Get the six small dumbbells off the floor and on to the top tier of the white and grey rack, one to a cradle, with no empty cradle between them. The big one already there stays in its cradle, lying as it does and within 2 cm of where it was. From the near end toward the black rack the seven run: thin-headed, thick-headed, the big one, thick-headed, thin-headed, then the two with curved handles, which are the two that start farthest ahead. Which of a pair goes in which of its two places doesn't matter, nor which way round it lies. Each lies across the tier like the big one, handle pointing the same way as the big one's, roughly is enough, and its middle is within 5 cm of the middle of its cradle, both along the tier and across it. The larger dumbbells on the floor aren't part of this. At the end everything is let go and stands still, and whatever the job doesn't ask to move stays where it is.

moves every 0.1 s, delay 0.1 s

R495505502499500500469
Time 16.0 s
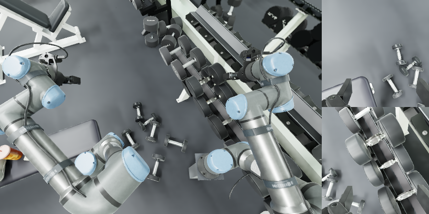C562 R591660377501586550600498501087 L381665374500589546600498505087

R490509505498499500469
R478521510495498500470
R471529514493498501485
R457541519491498501500
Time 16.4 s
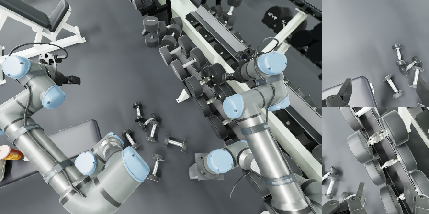C562 R587664379500588547600499502056 L381665374500589546600498505087

R450547521490497500500
R442552522490497500500
R442553521490497499500
R441553520491497500500
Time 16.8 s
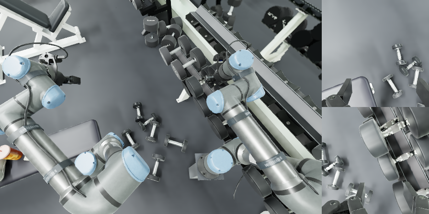C562 R569681386499593536600499505056 L381665374500589546600498505087

R441553520491497499500
R441554519492498499500
R442555519492498499500
R443556518493498499500
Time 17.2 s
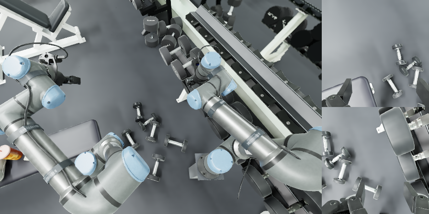C562 R548700393499597526600499508056 L381665374500589546600498505087

R444557519494498499500
R445557519495498499500
R446558520495498499500
R447559519495498499500
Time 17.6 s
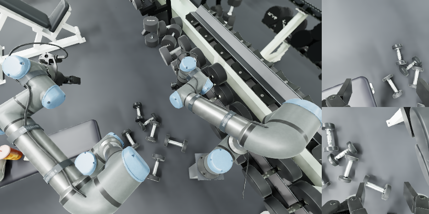C562 R528721400500598518599498511056 L381665374500589546600498505087

R447560519495498499500
R448561518496498499500
R449561519497498499500
R449562519498499499500
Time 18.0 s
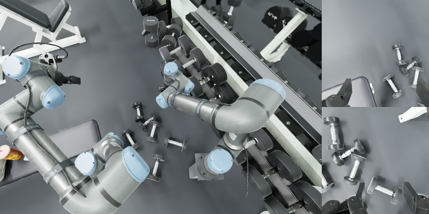C562 R510743406501599513599497514056 L381665374500589546600498505087

R450562519497499500500
R450563518498499500500
R451563517498498500500
R450564517
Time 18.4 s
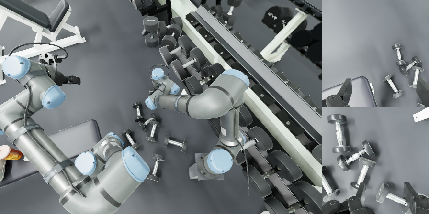C562 R492765413501599510599497515056 L381665374500589546600498505087

R451563517499498500500
R451564516
R452565516499498501500
R453566516500498501500
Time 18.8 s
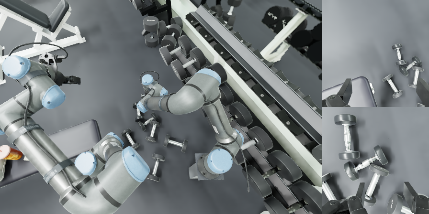C562 R475787419501600509598497517056 L381665374500589546600498505087

R454567516
R456568515501498501500
R457569515
R459570514501498501500
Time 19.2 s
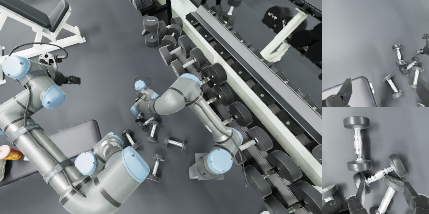C562 R459811425500600509598498519056 L381665374500589546600498505087

R459570514
R465570512501498501500
R470569511
R481563508501498501500
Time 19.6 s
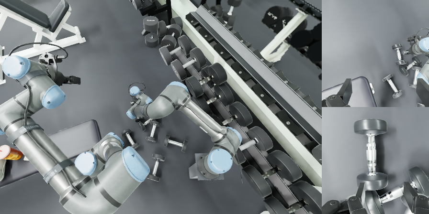C562 R444839431498599511598500521056 L381665374500589546600498505087

R486557507
R494546504
R496539503
R500527501
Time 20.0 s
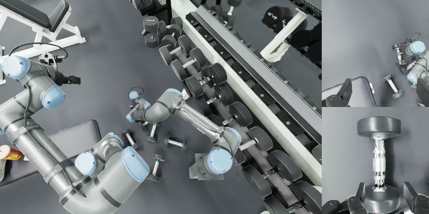C562 R440855433497599511597500522056 L381665374500589546600498505087

R500521501
R500510500
R500505500
hold
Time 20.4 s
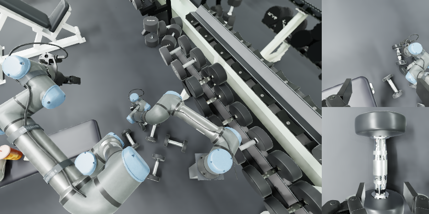C562 R440861433497599511597500522056 L381665374500589546600498505087

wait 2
R500504501
R499508502
R498517505
R498523507
R498527507
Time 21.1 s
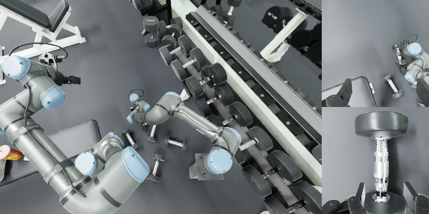C562 R439864434497599511597500523056 L381665374500589546600498505087

R498527506
R499523504
R500520503
R501514501
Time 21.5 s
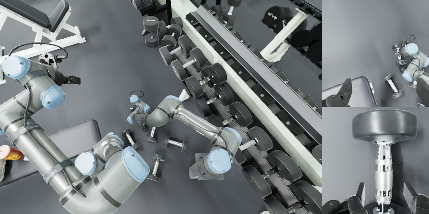C562 R438873436497599511597500523056 L381665374500589546600498505087

R501511501
R501509501
R501509501
R501509501
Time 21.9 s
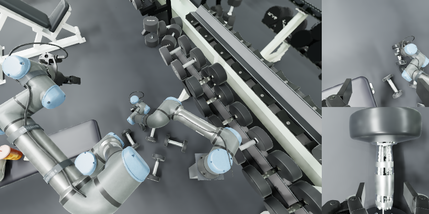C562 R438876437497599511597500523056 L381665374500589546600498505087

R501509501
R501509501
R501509501
R501509500
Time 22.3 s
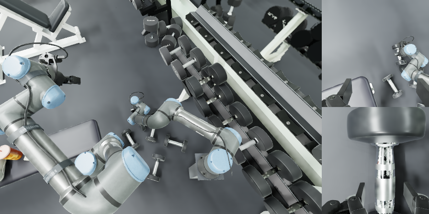C562 R438879437497599511597500523056 L381665374500589546600498505087

R501509501
R501509500
R501509501
R501509500
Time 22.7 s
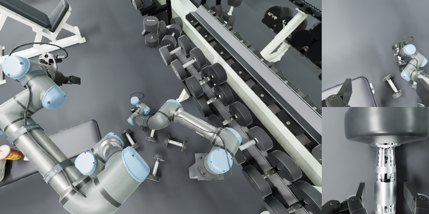C562 R438882437497599511597500523056 L381665374500589546600498505087

R501509501
R501509501
R501509501
R501509500
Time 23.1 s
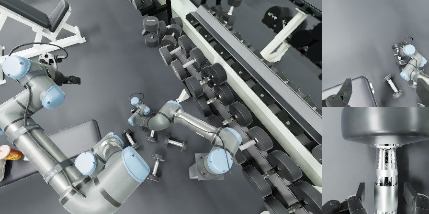C562 R438885438497599511597500523056 L381665374500589546600498505087

R501509500
R501505500
R500501500
R501497500500499500460
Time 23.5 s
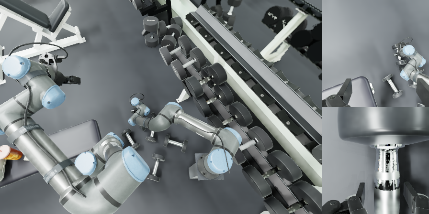C562 R438887438498599511597500523056 L381665374500589546600498505087

R499493501500499500460
R499491502500500500460
R498491502500500501461
R499489502501500501471
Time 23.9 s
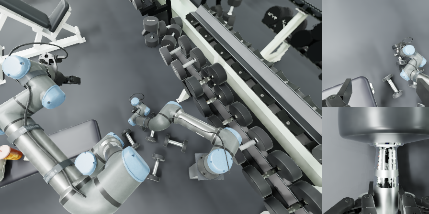C562 R439886437498599511597499523030 L381665374500589546600498505087

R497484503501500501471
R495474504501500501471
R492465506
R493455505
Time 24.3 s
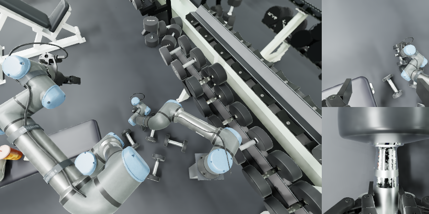C562 R440883436499599510597499523029 L381665374500589546600498505087

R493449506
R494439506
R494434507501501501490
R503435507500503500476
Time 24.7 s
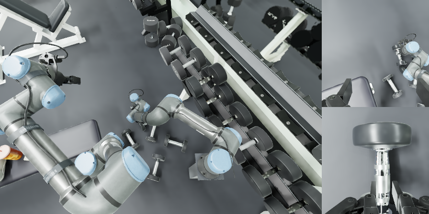C562 R438863438498599511597500523018 L381665374500589546600498505087

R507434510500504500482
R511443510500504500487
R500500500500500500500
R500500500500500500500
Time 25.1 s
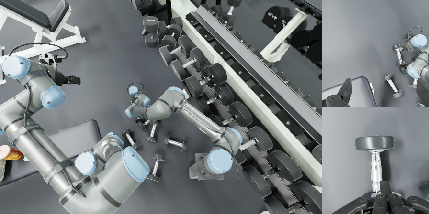C562 R441845440498599511598499520001 L381665374500589546600498505087

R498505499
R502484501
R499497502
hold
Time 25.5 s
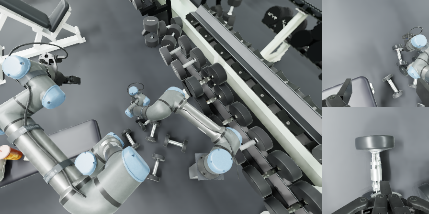C562 R440846440498599511598499520001 L381665374500589546600498505087

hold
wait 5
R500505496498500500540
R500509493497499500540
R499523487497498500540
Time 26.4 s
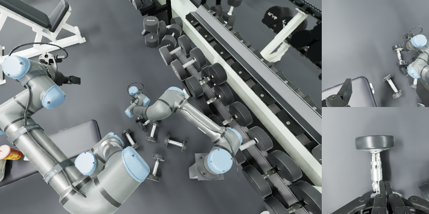C562 R440846439498599510598500520008 L381665374500589546600498505087

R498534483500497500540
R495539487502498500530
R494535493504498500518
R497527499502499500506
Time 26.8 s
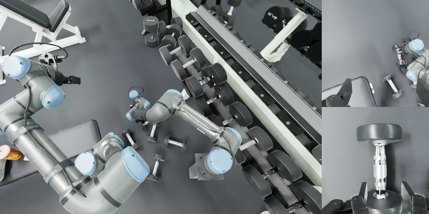C562 R439857435497599510597500522053 L381665374500589546600498505087

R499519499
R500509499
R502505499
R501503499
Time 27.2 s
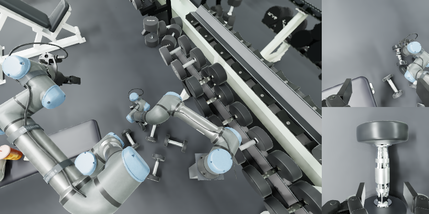C562 R438862435497599511597500523056 L381665374500589546600498505087

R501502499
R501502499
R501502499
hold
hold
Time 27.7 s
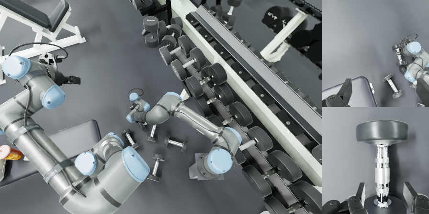C562 R439863435497599511597500523056 L381665374500589546600498505087

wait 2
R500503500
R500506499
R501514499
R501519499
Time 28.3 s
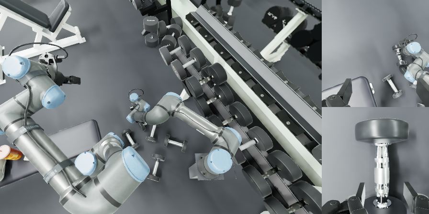C562 R439865435497599511597500523056 L381665374500589546600498505087

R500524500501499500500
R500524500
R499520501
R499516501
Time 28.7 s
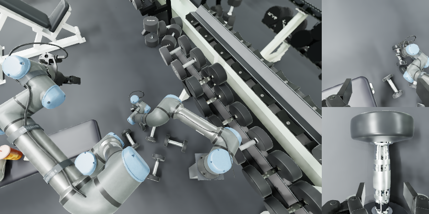C562 R439872435497599512597500524056 L381665374500589546600498505087

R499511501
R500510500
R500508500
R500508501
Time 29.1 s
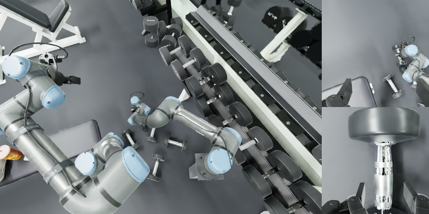C562 R439876435497599512597500524056 L381665374500589546600498505087

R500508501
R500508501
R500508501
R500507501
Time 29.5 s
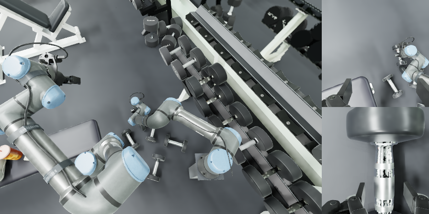C562 R439879435497599512597500524056 L381665374500589546600498505087

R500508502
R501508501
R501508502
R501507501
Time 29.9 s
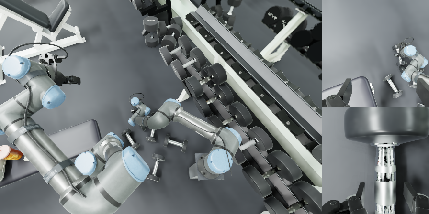C562 R439882436497599512597500524056 L381665374500589546600498505087

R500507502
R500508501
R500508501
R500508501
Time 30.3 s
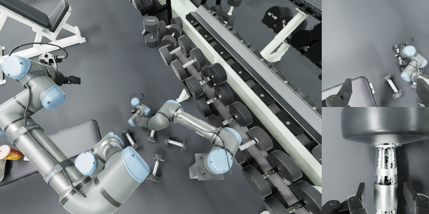C562 R438885436497599512597500524056 L381665374500589546600498505087

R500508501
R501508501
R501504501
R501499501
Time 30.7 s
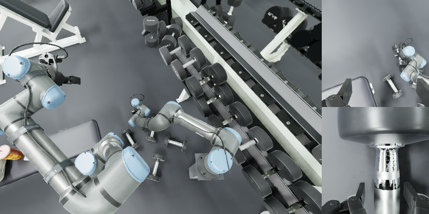C562 R439888436497599512597500524056 L381665374500589546600498505087

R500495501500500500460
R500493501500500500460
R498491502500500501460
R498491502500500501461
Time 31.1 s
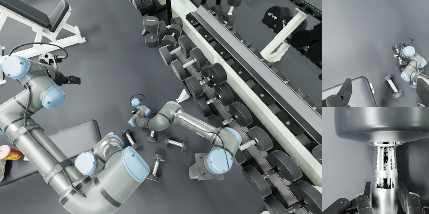C562 R439887436498599511597499524034 L381665374500589546600498505087

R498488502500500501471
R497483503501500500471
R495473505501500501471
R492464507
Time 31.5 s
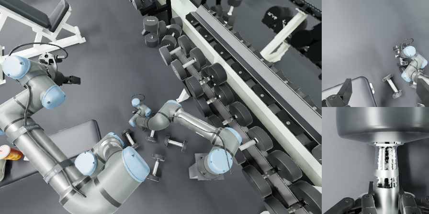C562 R441886435499599510597499524029 L381665374500589546600498505087

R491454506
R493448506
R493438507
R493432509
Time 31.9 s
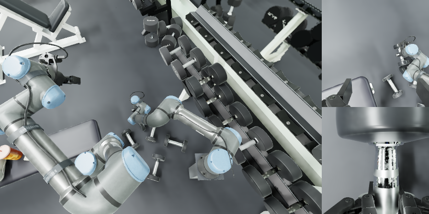C562 R440873435499599510597499524029 L381665374500589546600498505087

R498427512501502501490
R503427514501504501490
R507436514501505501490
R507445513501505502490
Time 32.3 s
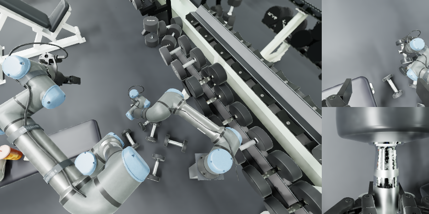C562 R442851437499599510598499522029 L381665374500589546600498505087

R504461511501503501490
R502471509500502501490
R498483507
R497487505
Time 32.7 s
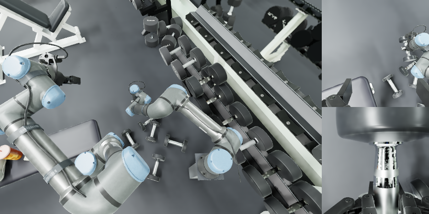C562 R445840439500600510598498518029 L381665374500589546600498505087

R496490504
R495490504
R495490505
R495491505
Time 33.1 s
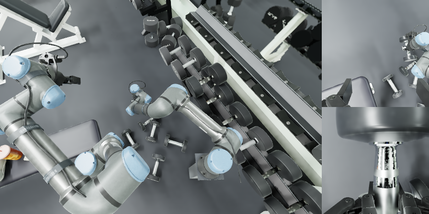C562 R445839439500600509598499518029 L381665374500589546600498505087

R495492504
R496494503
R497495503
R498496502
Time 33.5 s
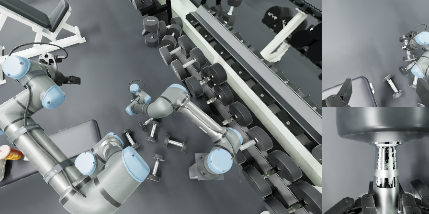C562 R444838440499599510598499518029 L381665374500589546600498505087

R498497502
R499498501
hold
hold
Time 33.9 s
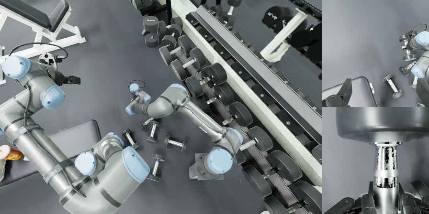C562 R444838441499599510598500518029 L381665374500589546600498505087

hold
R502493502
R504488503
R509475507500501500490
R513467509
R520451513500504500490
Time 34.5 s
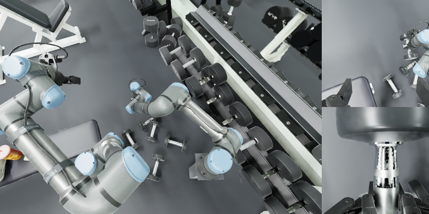C562 R446832442498599511598500517029 L381665374500589546600498505087

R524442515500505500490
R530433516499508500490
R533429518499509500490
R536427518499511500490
